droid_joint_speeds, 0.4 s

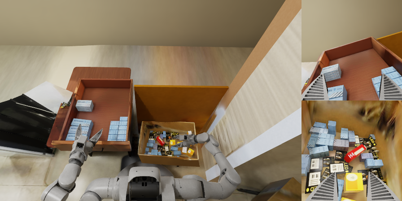R joints -51 -67 -23 -91 13 6 56, 428 -248 -256, 19 60 -78, 98 -9 16, 65. L joints 101 33 -121 -168 -129 68 19, 328 333 226, 93 0 -38, -11 -96 -26, 119. Camera -89 -10 1136, 57 -2 -82, 0 -100 2

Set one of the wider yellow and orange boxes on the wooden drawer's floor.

[0.09, 0.07, -0.07, 0.12, -0.06, 0.08, 0.05, 0.45, 0.00, 0.00, 0.00, 0.00, 0.00, 0.00, 0.00, 0.01]
